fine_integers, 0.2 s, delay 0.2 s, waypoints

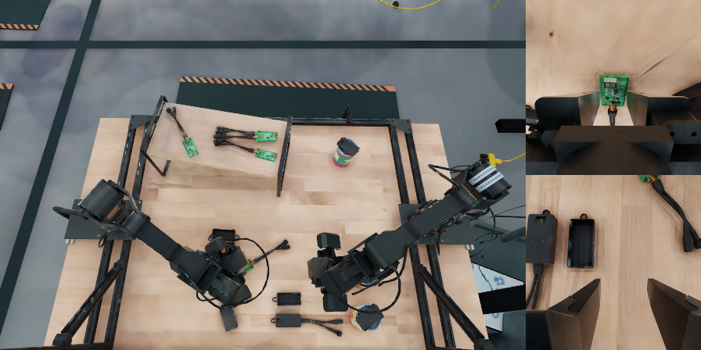R -163 -114 107, -1 49 -87, 100 4 1, 33. L -133 89 12, 26 -48 -84, 87 49 -1, 29. Camera -301 31 1027, 42 0 -91, 1 -100 1
-16330,-11386,10698,-18929,-19785,-5089,3340,-13298,8891,1160,13237,22639,-3979,2933

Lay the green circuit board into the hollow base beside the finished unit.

-16308,-11362,10716,-18911,-19859,-5032,3183,-15917,6022,6073,16599,20677,-4941,0
